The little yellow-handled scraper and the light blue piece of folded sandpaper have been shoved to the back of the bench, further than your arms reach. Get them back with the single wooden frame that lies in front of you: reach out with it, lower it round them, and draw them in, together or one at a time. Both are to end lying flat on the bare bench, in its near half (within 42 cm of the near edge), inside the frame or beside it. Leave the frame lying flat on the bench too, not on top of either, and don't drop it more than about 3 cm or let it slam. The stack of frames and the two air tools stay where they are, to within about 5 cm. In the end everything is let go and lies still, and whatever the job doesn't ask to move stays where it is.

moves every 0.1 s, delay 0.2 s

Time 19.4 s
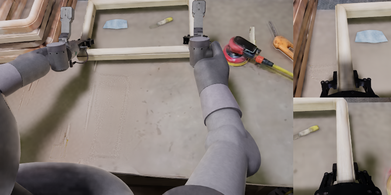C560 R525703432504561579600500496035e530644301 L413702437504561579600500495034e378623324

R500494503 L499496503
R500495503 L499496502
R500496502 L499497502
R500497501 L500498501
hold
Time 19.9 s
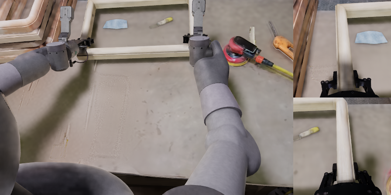C560 R525701433504560580600499496035e530644301 L413701438504560580600500495034e378623324

hold
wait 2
R500507500498500501490 L500506500498500500490
R500513500 L500512500
R499516500497500500490 L499517499497500500490
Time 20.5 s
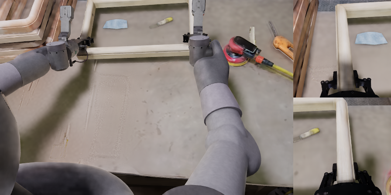C560 R525701433504560580600500496035e529644302 L413701438504560580600500495034e378623324

R499516499496500500490 L499518498496499500490
R499515500496500500490 L499517499496499500490
R499515500497500500490 L498517499497500500490
R498513500 L498515499497500500490
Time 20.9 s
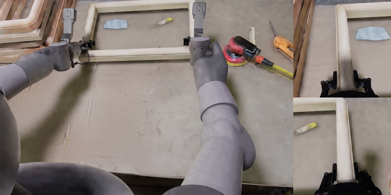C560 R525707433503564577600500496035e527643304 L413707438504563577600500495034e382625324

R498511495494500500490 L498513494494500500490
R498510490491500500490 L498512489491500500490
R498508490492500499490 L498511489492500500490
R498506488496500499490 L498508487496500500490
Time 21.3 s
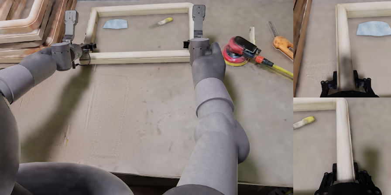C560 R525711432503568573600501495035e524641306 L413711437504567574600500495035e386627324

R498503486 L497506484
R499505483 L498506482
R500505482 L499505482
R500505481 L499505482
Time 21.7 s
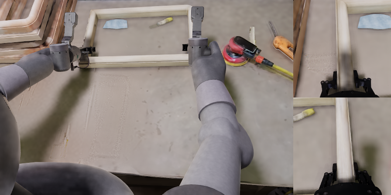C560 R524712428503571570600500495035e527643304 L412712433503570571600500496035e382626324

R500505482 L499505483
R499505482 L499505483
R499505487 L499504488
R499505487 L499504488
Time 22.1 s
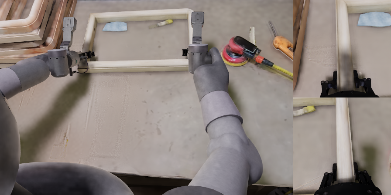C560 R524712421504571570600500495035e531648297 L412712427503570571600500495035e374624322

R499504485 L499504486
R499505482499501500490 L498504484499501500490
R498505481 L498504483
R499505482 L498504483
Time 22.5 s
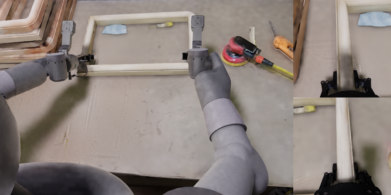C560 R523712417504571571600500495035e534650292 L411712423503570571600500495035e371624321

R500505482 L499504483
R499504482 L499504483
R499504482 L499504483498501500490
R499504487 L499504488
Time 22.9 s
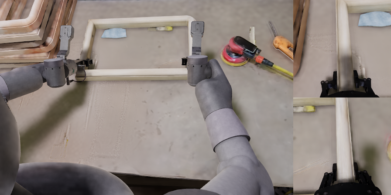C560 R522712410504571571600500494035e536654286 L411712417504570571600500495035e365623320

R499505487 L499504487
R499504484 L499504485
R499504482 L499504483
R499505482 L498504483499501499490
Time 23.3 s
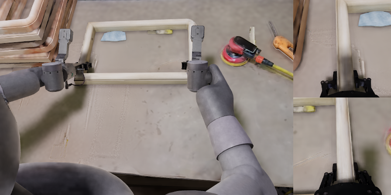C560 R522712406504571571600500494035e538655282 L410712414504571571600500494035e362622318

R498505482499501500490 L498504483
R499505481 L498504483
R499505481 L499504483
R499505482 L499504483
